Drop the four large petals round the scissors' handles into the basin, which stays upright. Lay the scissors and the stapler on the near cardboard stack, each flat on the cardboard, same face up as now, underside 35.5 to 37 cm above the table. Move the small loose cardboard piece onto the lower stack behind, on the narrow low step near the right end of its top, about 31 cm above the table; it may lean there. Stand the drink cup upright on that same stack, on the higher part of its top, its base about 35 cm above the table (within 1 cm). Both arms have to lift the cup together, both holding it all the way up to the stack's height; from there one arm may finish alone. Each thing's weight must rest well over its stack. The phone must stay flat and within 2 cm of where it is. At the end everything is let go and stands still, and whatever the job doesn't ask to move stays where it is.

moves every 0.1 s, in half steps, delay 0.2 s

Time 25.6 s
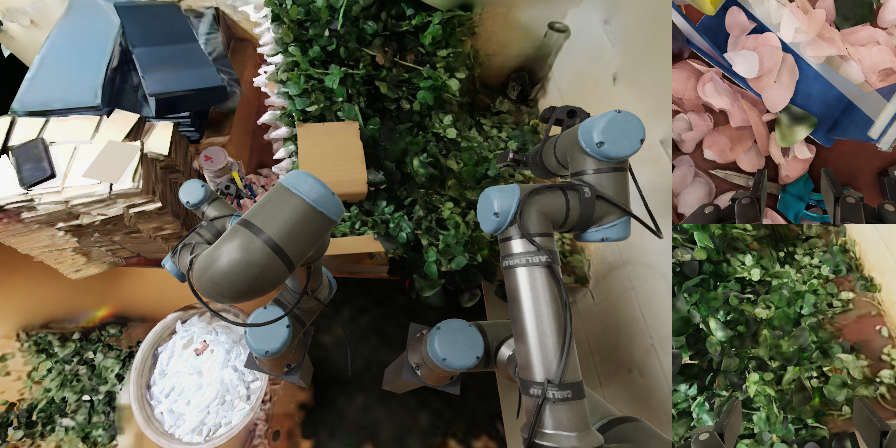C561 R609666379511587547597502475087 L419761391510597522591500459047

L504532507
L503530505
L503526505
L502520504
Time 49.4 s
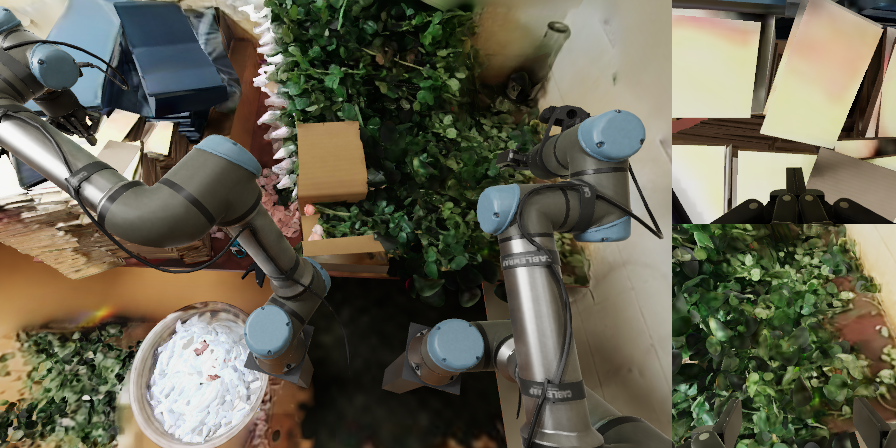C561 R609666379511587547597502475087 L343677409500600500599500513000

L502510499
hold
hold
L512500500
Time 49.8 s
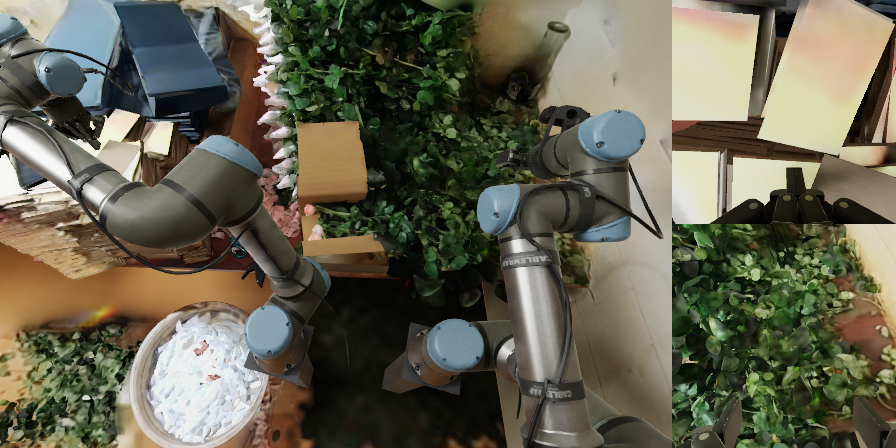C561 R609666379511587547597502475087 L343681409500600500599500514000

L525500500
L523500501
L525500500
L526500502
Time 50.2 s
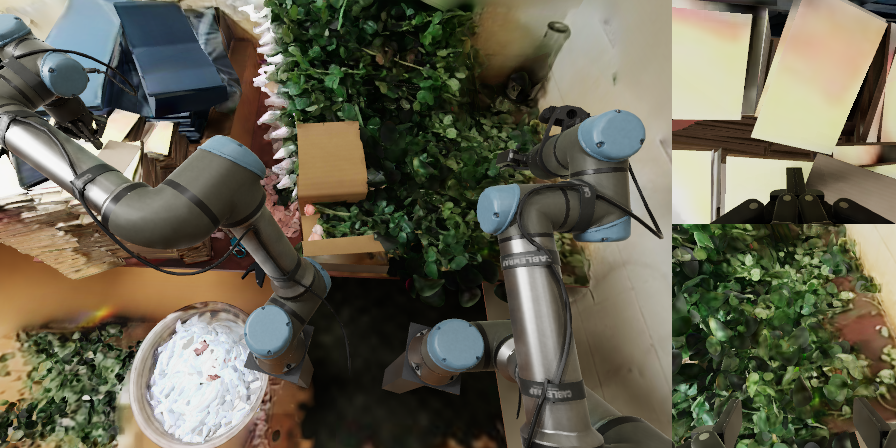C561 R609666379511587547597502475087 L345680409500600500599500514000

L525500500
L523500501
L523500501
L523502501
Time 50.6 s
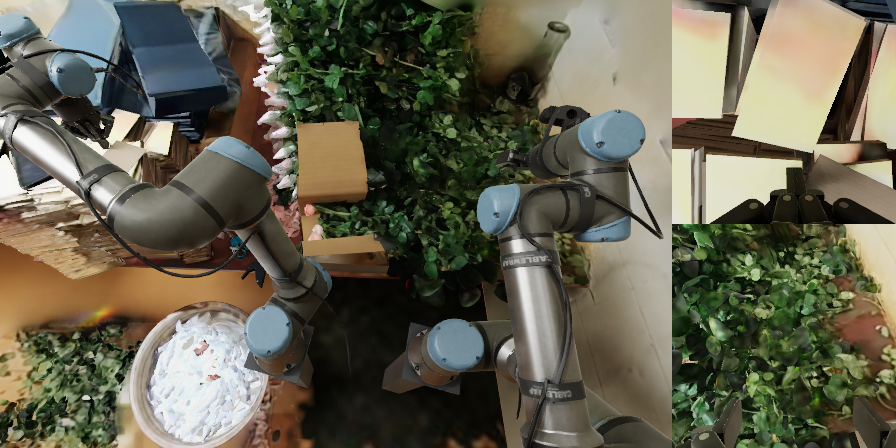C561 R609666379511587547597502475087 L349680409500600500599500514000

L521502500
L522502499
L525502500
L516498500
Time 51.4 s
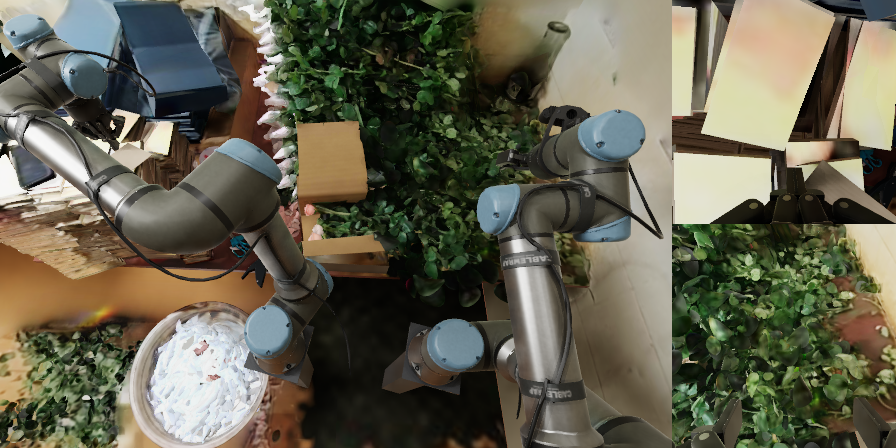C561 R609666379511587547597502475087 L356681409500600500599500514000

L493476499
L491476500
L495480498500500500514
L500480500500500500514
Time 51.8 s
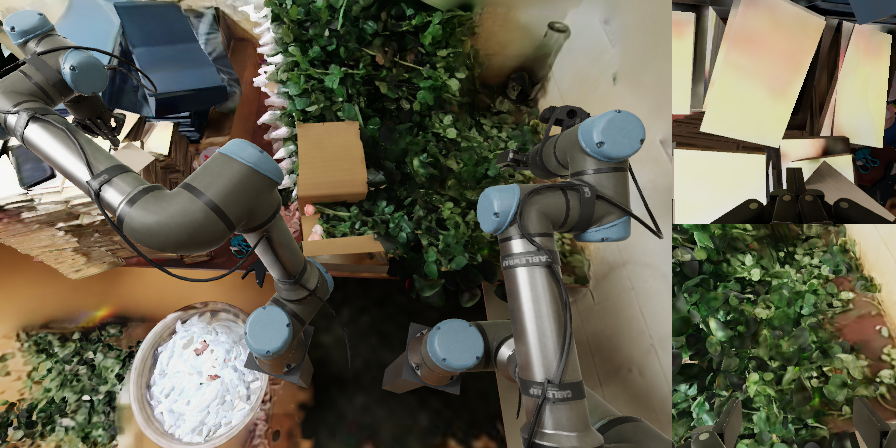C561 R609666379511587547597502475087 L357678409500600500599500514000

L500484500500500500513
L500494500
hold
hold
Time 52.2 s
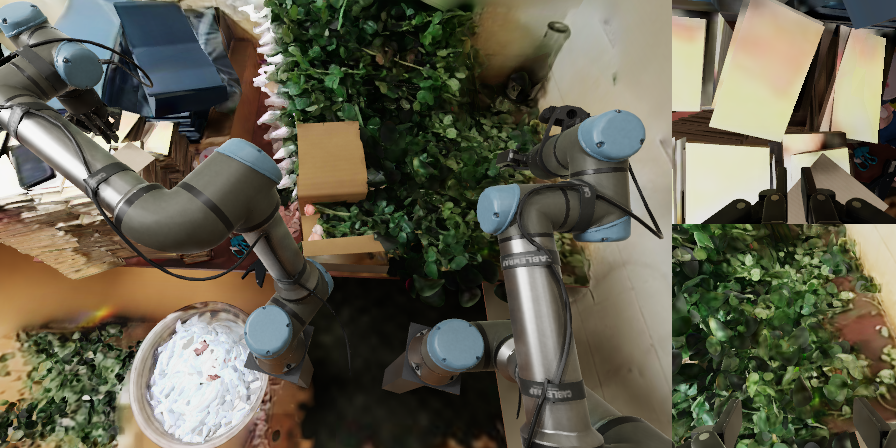C561 R609666379511587547597502475087 L356675409500600500599500514014

L499498498501502502500
L503494496503504505500
L509484491507506512500
L516474484509508520500
L523466479511512528500
L529462473514514534500
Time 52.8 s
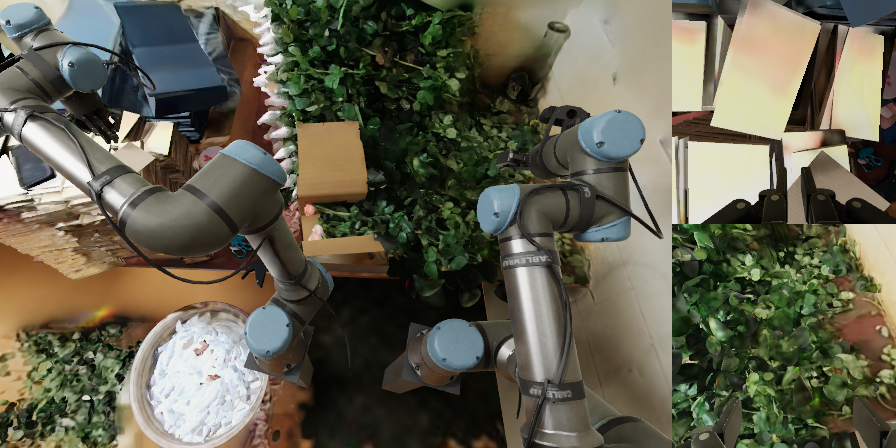C561 R609666379511587547597502475087 L357674408495600502599504511014

L536460467516514537500
L546460459516516542500
L552460453515516544500
L560462447516516546500
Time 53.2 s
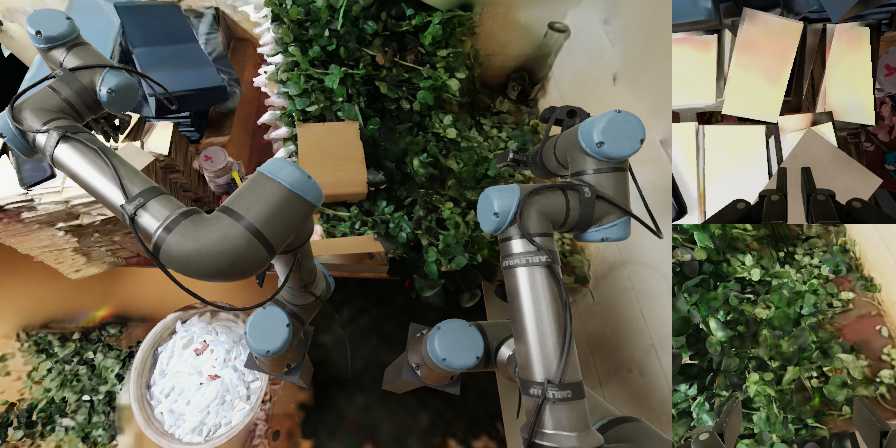C561 R609666379511587547597502475087 L362667403475596512597524504014

L564468442517514548500
L570476437515514549500
L573482433513512550500
L575488432512510548500
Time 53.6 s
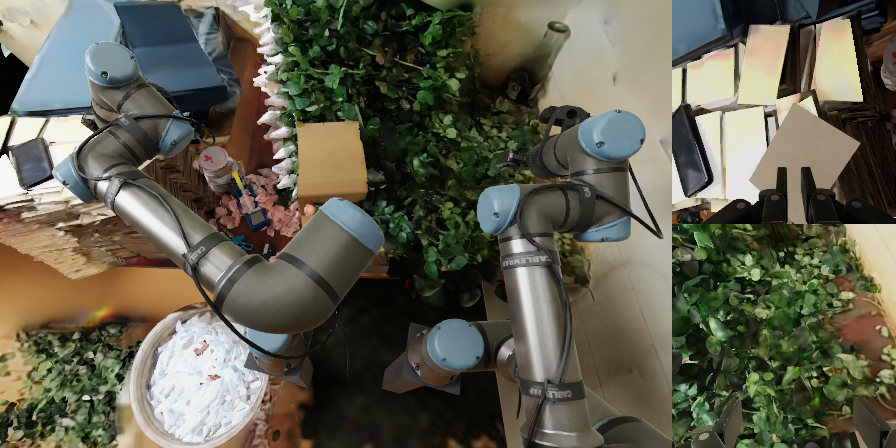C561 R609666379511587547597502475087 L373661394450583525586551499014

L573496433513508545500
L569502435511506542500
L562506439511504537500
L557508446509502534500
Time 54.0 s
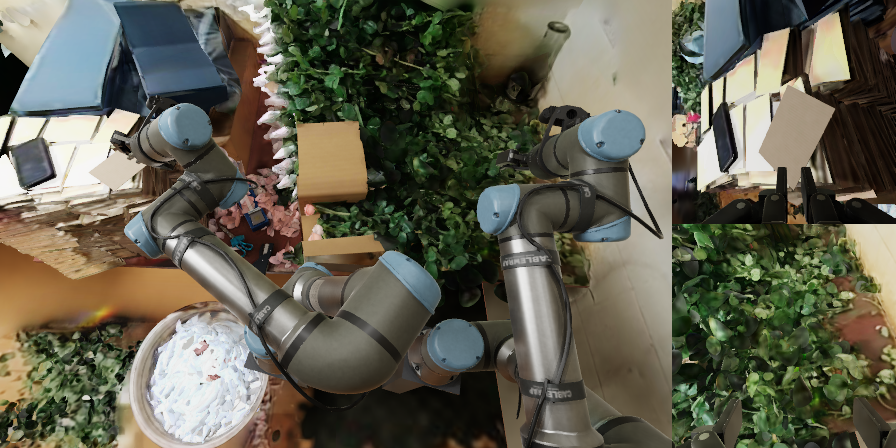C561 R609666379511587547597502475087 L386660381430563534567574500014

L546510455508502527500
L536510467506502519500
L520506478504502511500
L509502491
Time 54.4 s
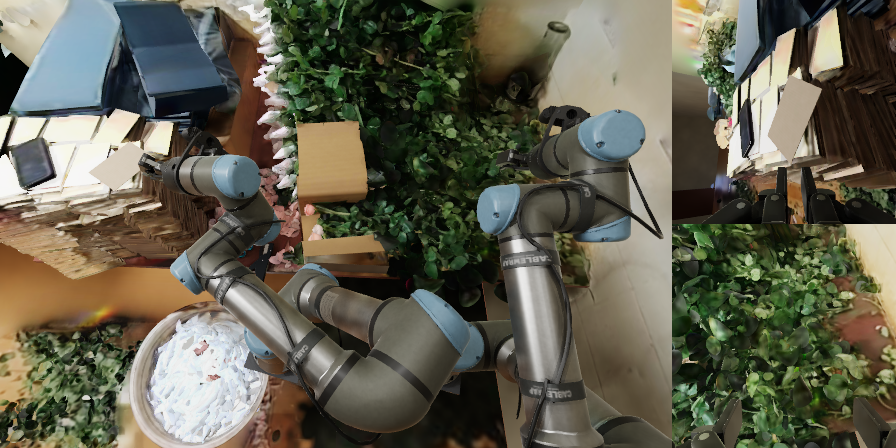C561 R609666379511587547597502475087 L396661372420546539551586503014

L503500496
hold
hold
hold
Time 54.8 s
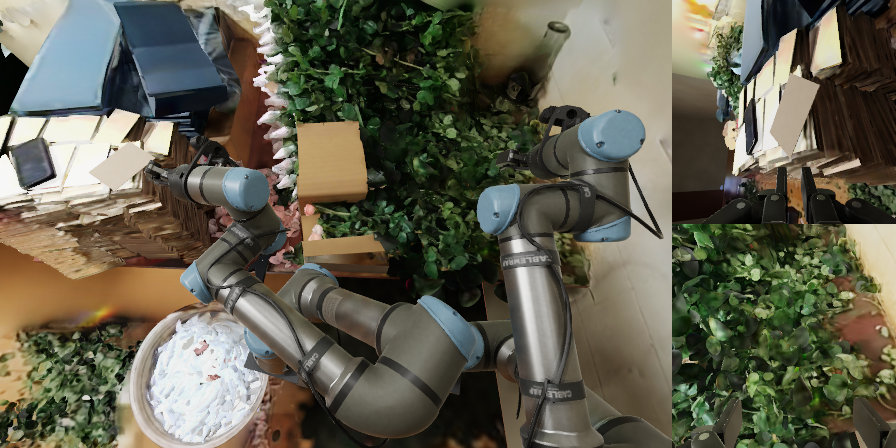C561 R609666379511587547597502475087 L398662370419542540548588504014

hold
L498498501
L491494505497500504500
L482486512498500508500
L472480520496500514500
L465476528495498516500
L459474534493498520500
L456474540494498522500
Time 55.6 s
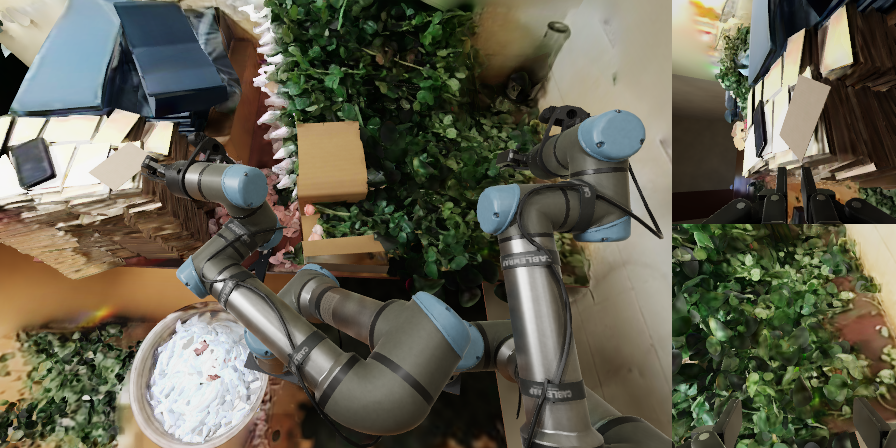C561 R609666379511587547597502475087 L394659372416538539542591503014

L456476544493498524500
L457480551493496524500
L461486553493494524500
L463496554495494523500
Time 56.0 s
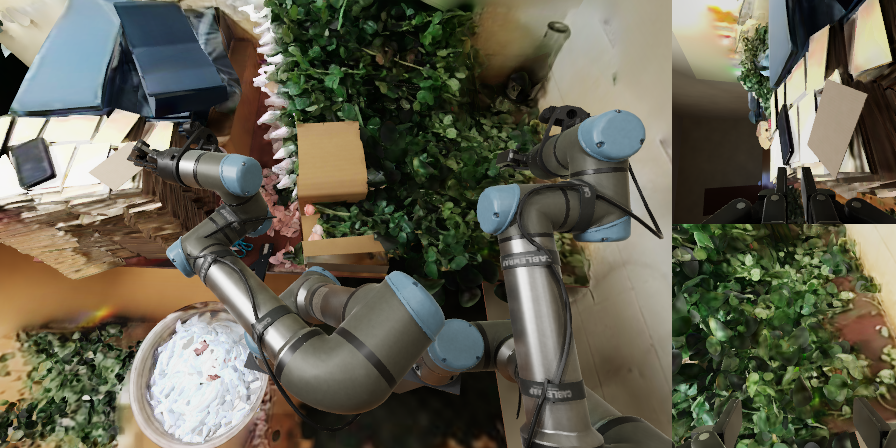C561 R609666379511587547597502475087 L387655380411527536529596500014

L472506554495494525500
L479516553497492524500
L488526550496490523500
L495536546497490520500
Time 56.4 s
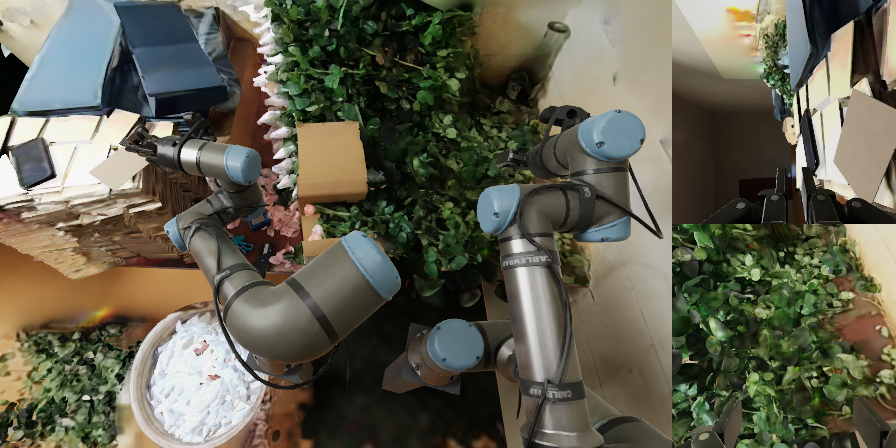C561 R609666379511587547597502475087 L380654389406514532514599497014

L506548540499490519500
L512556534500490516500
L517564527500490513500
L520566521501490511500
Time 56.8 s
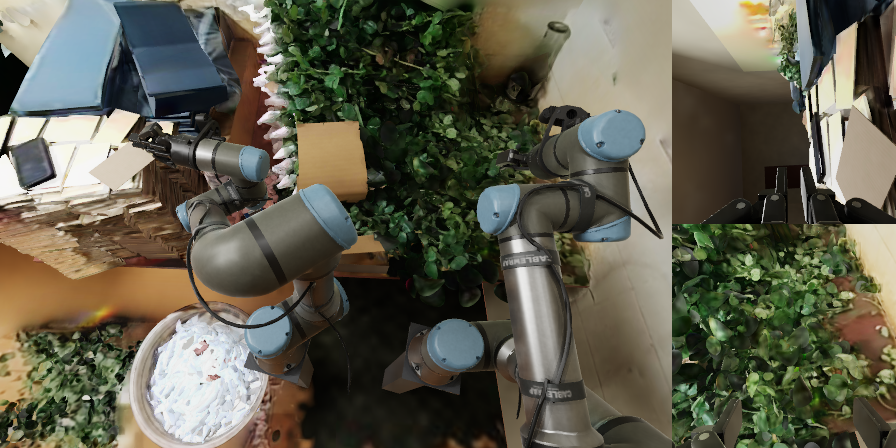C561 R609666379511587547597502475087 L380661397403502526501600497014

L523568513501492511500
L523564508502492508500
L521560505501494506500
L520550503502494504500
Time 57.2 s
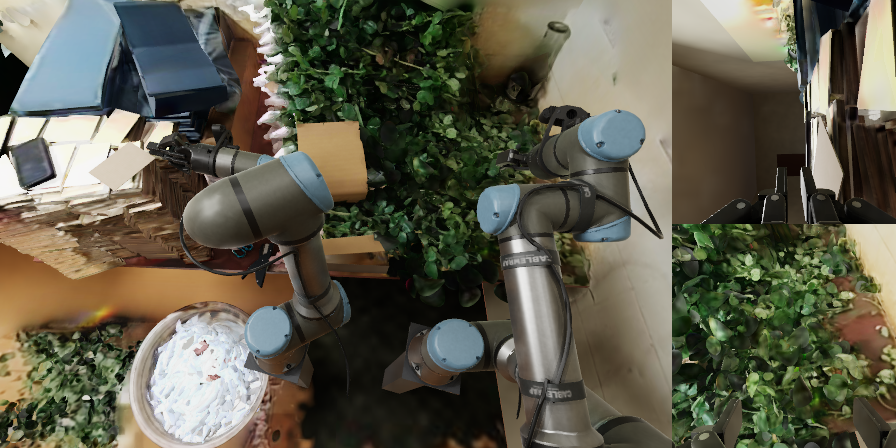C561 R609666379511587547597502475087 L384673400402494520493600498014

L514540501
L510524501
L503512501
L500504500
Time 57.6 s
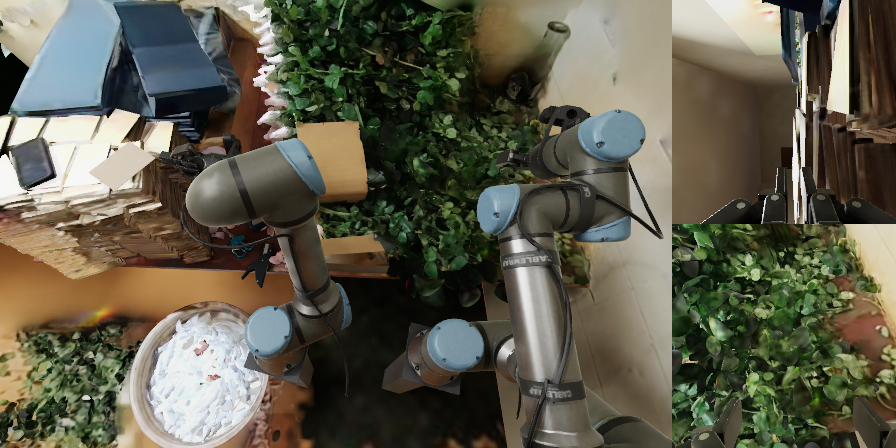C561 R609666379511587547597502475087 L387681401402492517491600499014

hold
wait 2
L488500502
L480500504
L473498505
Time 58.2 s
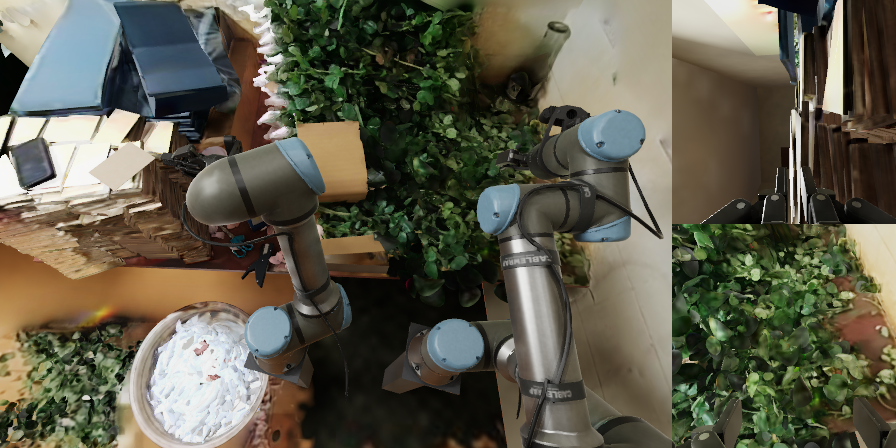C561 R609666379511587547597502475087 L387682401402492517491600498014

L475498504
L477498503
L480498504
L482498505
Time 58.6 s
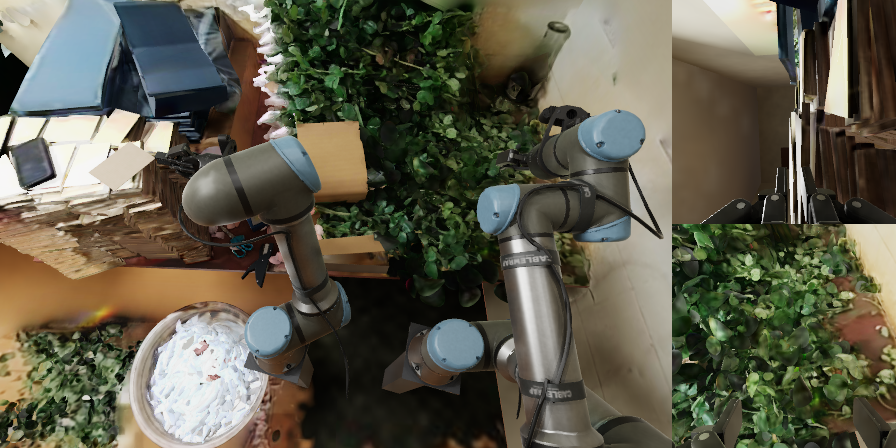C561 R609666379511587547597502475087 L383682401402492517491600498014

L488498502500498500486
L496500500500498500486
L500500500500498500487
hold
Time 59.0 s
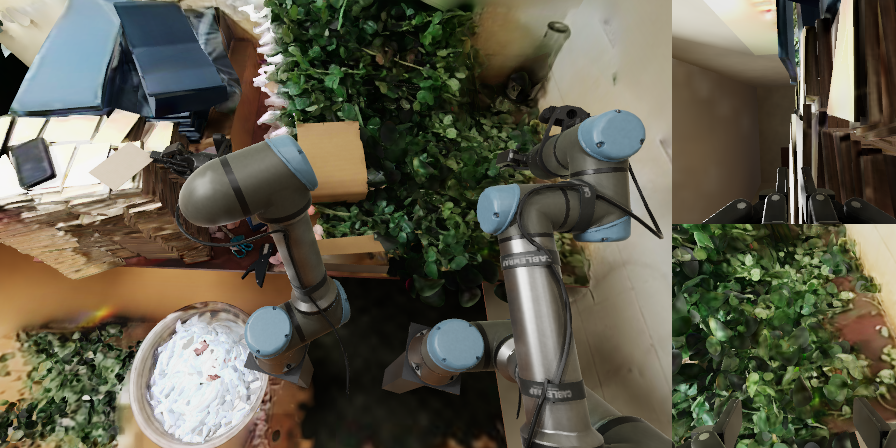C561 R609666379511587547597502475087 L380681402402492516491600498007

hold
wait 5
L500488500
L503476501
L504464500
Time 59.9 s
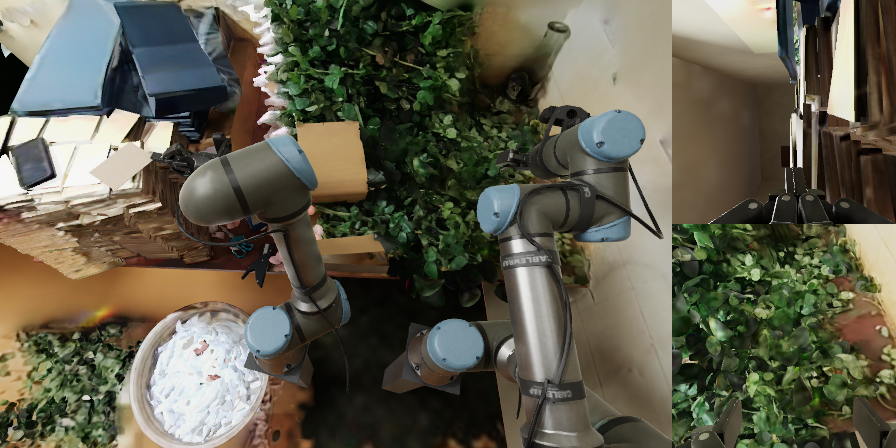C561 R609666379511587547597502475087 L380681402402492516491600498001

L504464500
L504468498
L502480499
L502490499
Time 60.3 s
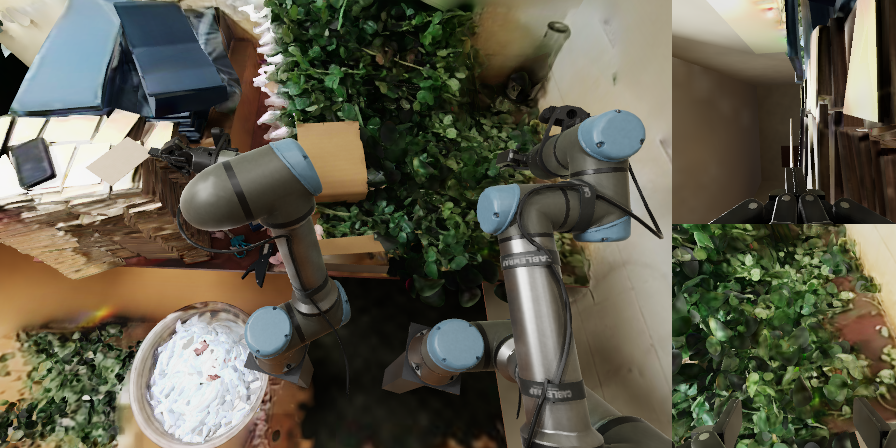C561 R609666379511587547597502475087 L381676402402492516491600498001

hold
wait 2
L498496501501504502499
L494496506499512503499
L489496513496522502499
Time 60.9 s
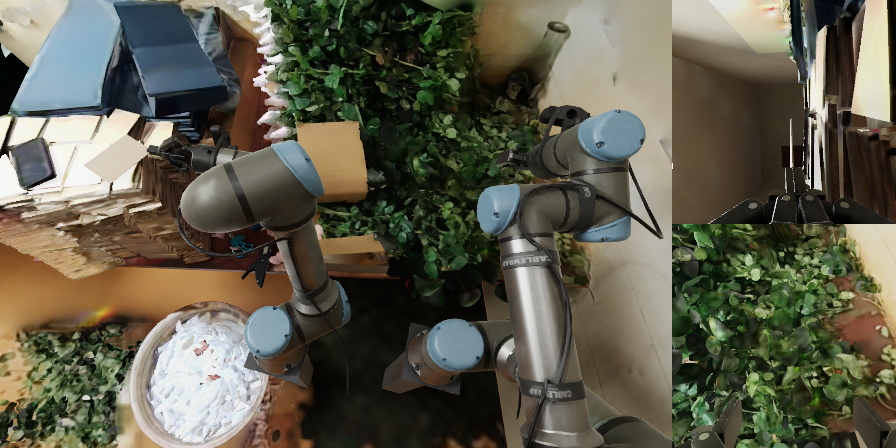C561 R609666379511587547597502475087 L381675402402492516491600498001

L490498519494530501499
L495500523492534502499
L503504523494536501499
L511506519494534501499
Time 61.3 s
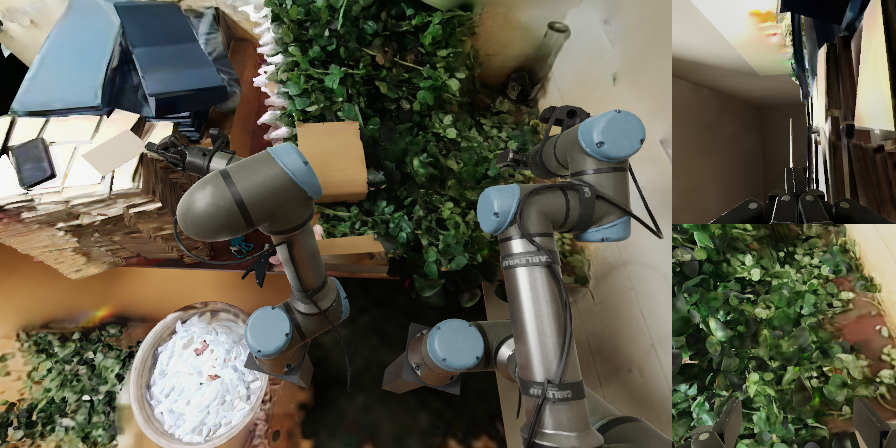C561 R609666379511587547597502475087 L380674405405491530490599497001

L514508513497530499499
L511506508497520499499
L505504502499508498499
hold
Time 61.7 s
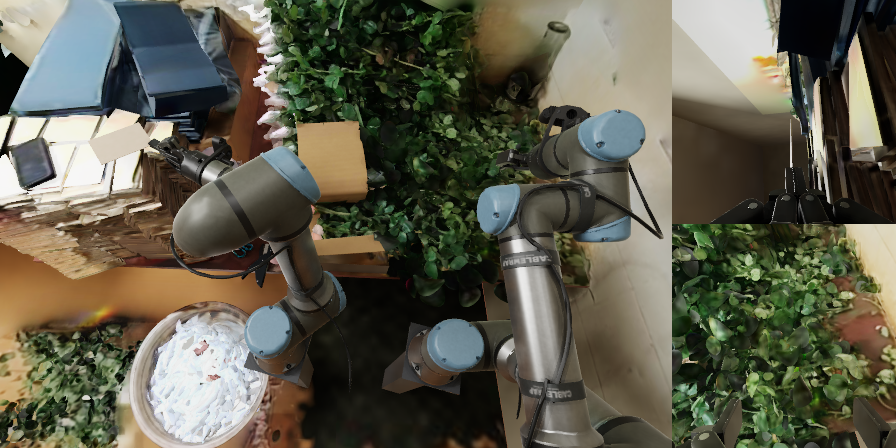C561 R609666379511587547597502475087 L381675408413492549489599496001

hold
hold
hold
L499500503500502500499
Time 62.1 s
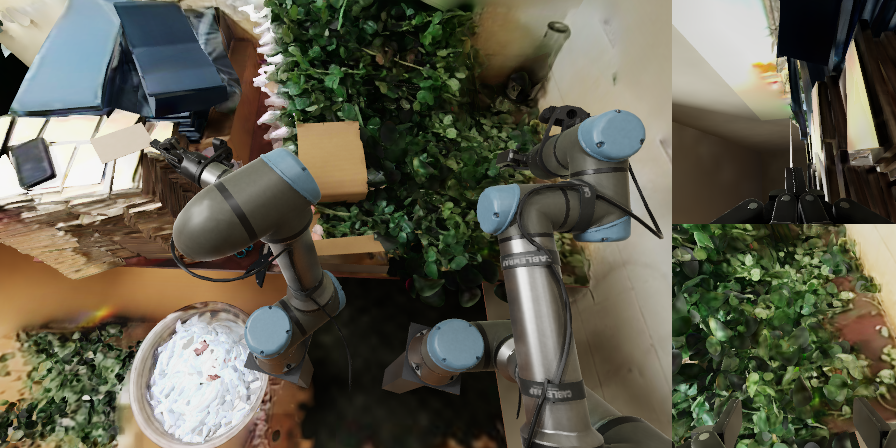C561 R609666379511587547597502475087 L382675409414493551489599496001

L496500509500506500499
L493500520500512500499
L489502526499520498499
L489502534501524497499
L489504534500528496499
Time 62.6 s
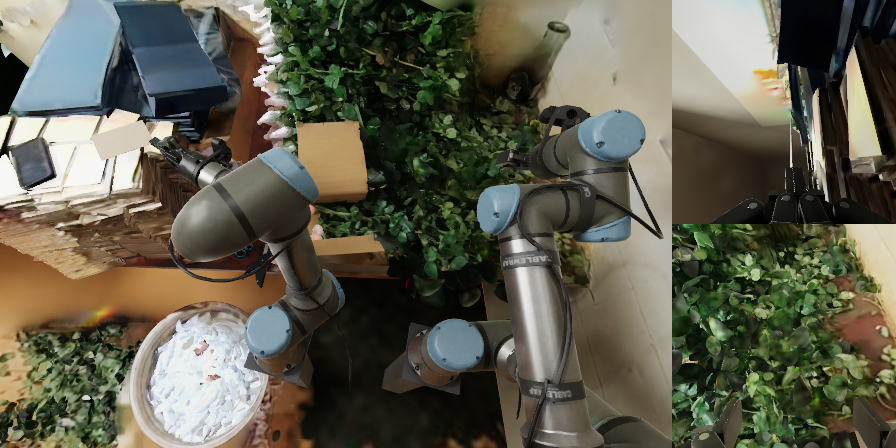C561 R609666379511587547597502475087 L381675411417493555489599496001

L491504537500532496499
L493506533499534494499
L497506529501534493499
L503508523500534491499
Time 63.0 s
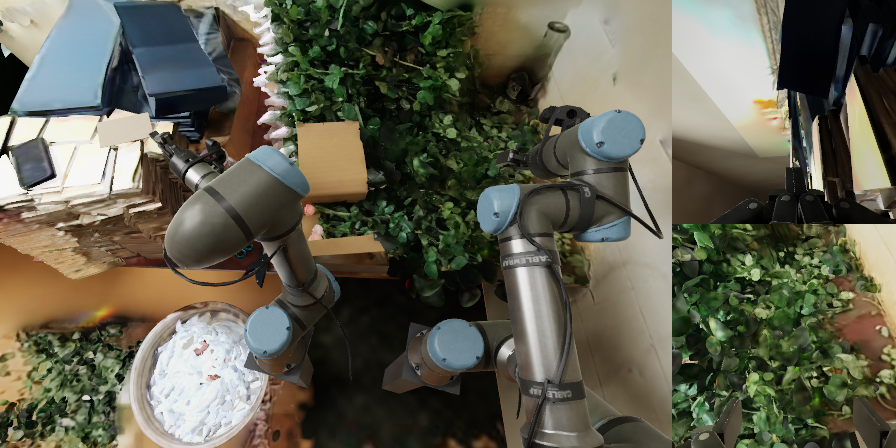C561 R609666379511587547597502475087 L379676418428495570491600498001

L507508517500534491499
L510506510500532491499
L511506503501526493499
L512504500501522493499
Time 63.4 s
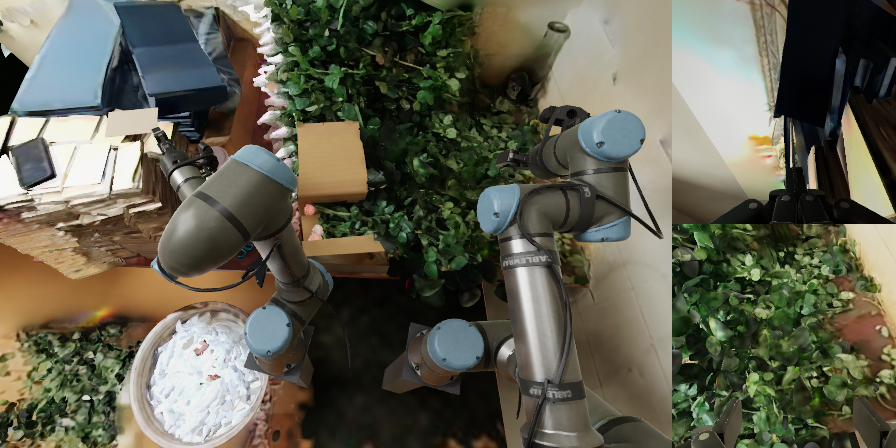C561 R609666379511587547597502475087 L380677422445499584496600499001

L511504499502516495499
L506502499501512497499
hold
hold
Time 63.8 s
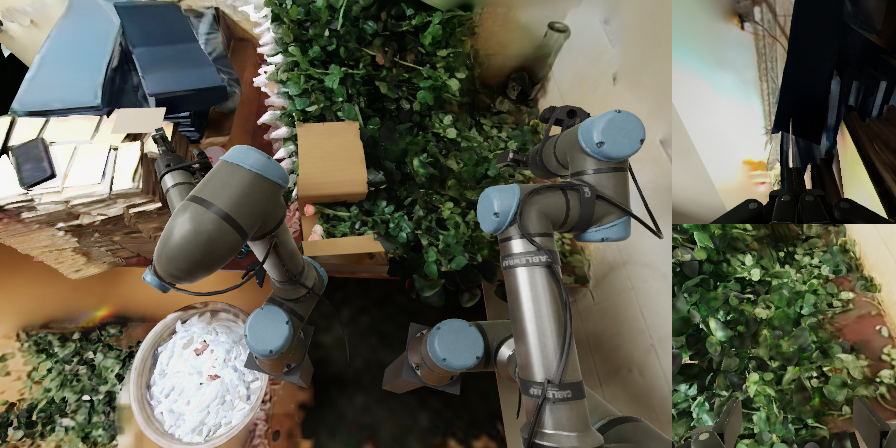C561 R609666379511587547597502475087 L382678422457500590500600500001

hold
hold
hold
L499512498500498500535
L499524498500498500535
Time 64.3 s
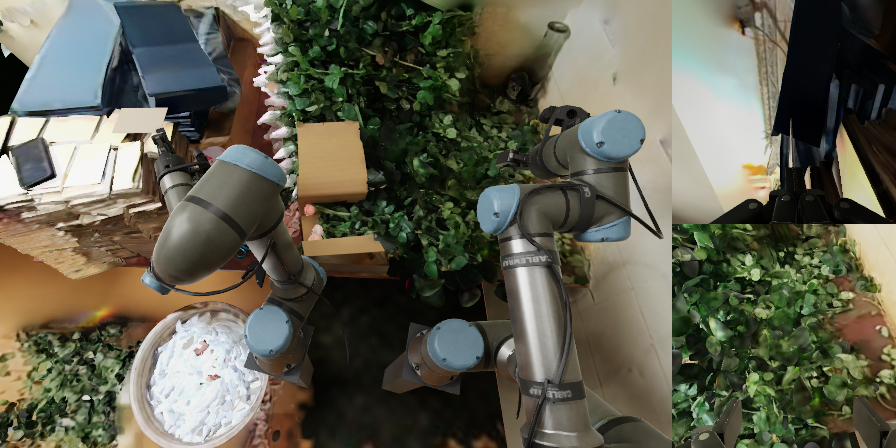C561 R609666379511587547597502475087 L382678422458500591500600500001

L502532499499500498534
L503524501499502498521
L501512502500500491507
L498504501500500484500
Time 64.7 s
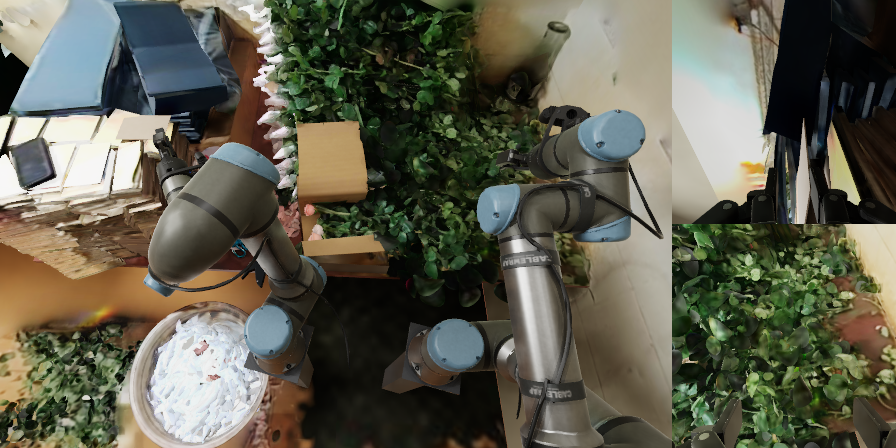C561 R609666379511587547597502475087 L382682422458500591500600500032

L497504499502500470500
L497504499501500461500
L495506498501500456500
L496504500501500456500
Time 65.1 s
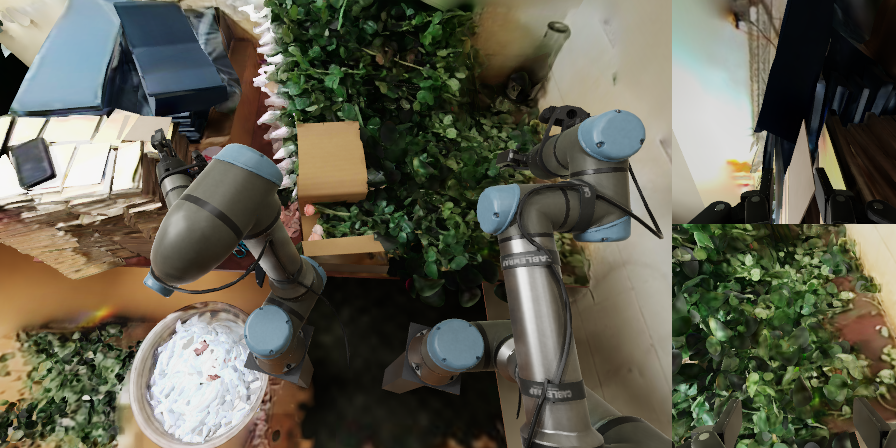C561 R609666379511587547597502475087 L381684422458505591513599500036

L496504500502500458500
L496504500501500456500
L495504498499500457500
L495504498501500456500
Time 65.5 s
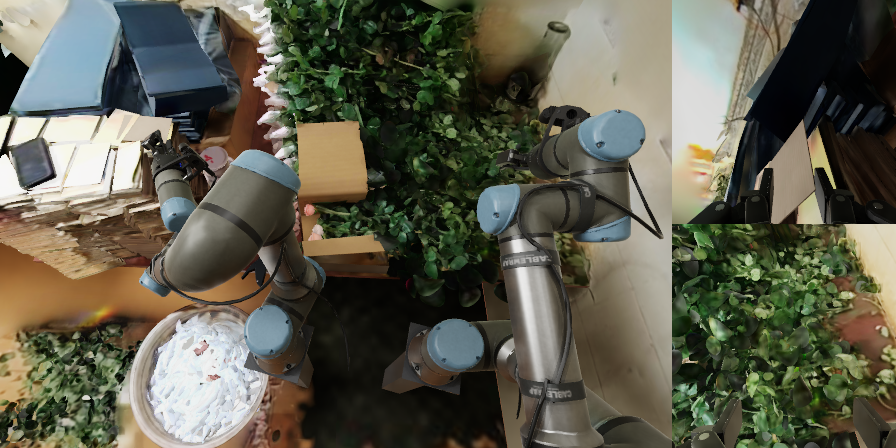C561 R609666379511587547597502475087 L380685422461516591540592501036

L504498500501500472500
L511494499502500487500
L517490498
L515494499
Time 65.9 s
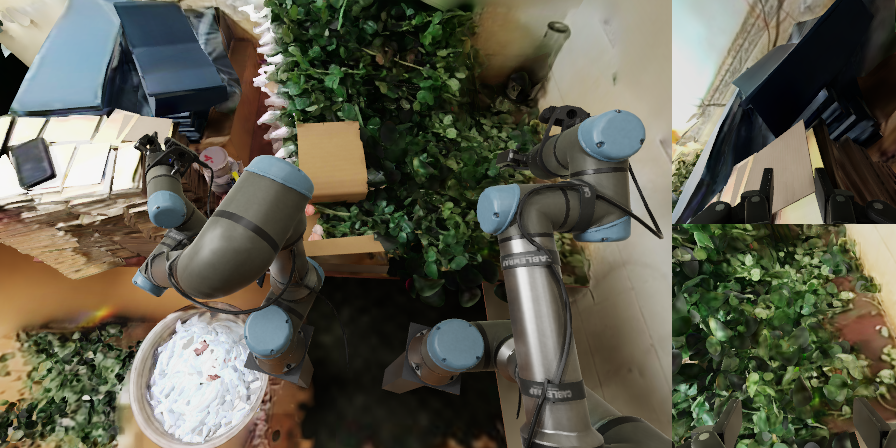C561 R609666379511587547597502475087 L380686422466524591560580501036

L515494499
L513496500499500498500
L512494498
L511494499
